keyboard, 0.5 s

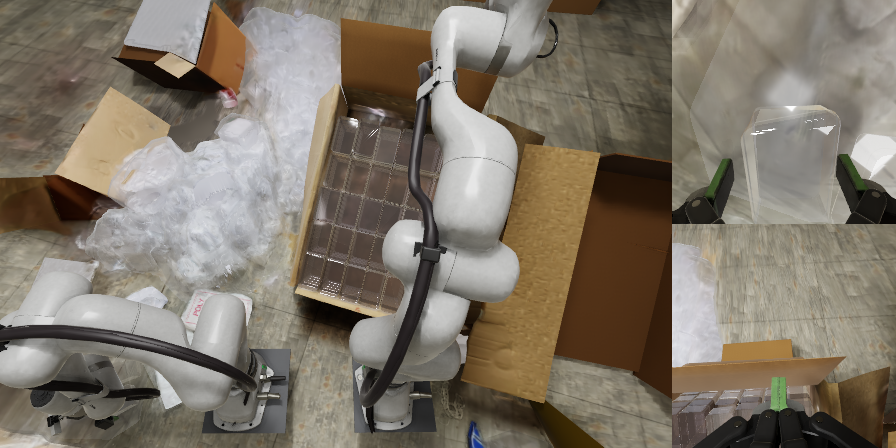R 377 462 850, 19 66 73, 96 2 -27, 0. L -729 1348 120, 0 100 0, -54 1 84, 91. Camera 1380, 2 84 54, 100 -2 0

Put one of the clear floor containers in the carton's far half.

L> f1
